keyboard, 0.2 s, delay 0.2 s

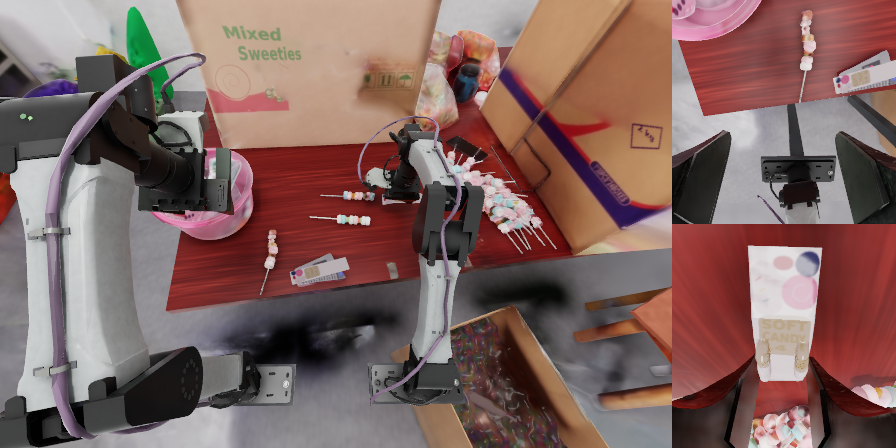R 238 657 511, 0 99 15, 1 -15 99, 37. L -232 386 272, 1 88 47, 100 0 -1, 87. Camera 700, 1 85 52, 100 -1 0

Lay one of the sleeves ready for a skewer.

R> a1 f4 w3 x3
